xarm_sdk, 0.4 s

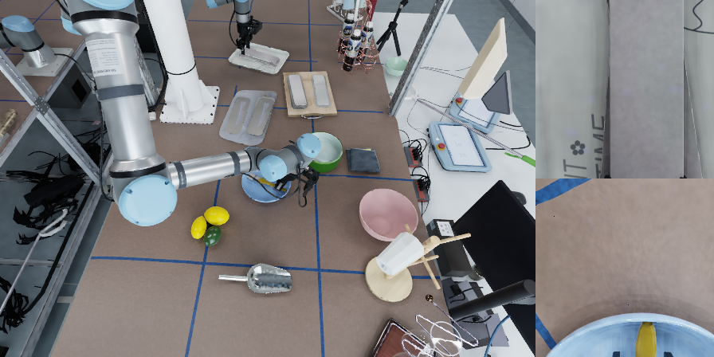R 443 -484 35, -28 13 -95, -43 -90 0, 40. L 225 436 32, 0 0 -100, -43 -90 0, 57. Camera 431 -1119 1007, -3 56 -83, 100 5 0
right.set_servo_cartesian([442.8, -484.4, 35.4, 179.9, 18.3, -25.4])
right.set_gripper_position(387)
left.set_servo_cartesian([225.3, 435.7, 31.8, 179.9, -0.1, -25.4])
left.set_gripper_position(551)

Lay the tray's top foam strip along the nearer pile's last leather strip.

right.set_servo_cartesian([428.0, -478.8, 107.1, 180.1, 24.9, -25.4])
right.set_gripper_position(386)
left.set_servo_cartesian([235.4, 393.1, 78.8, 179.9, -0.1, -34.4])
left.set_gripper_position(521)
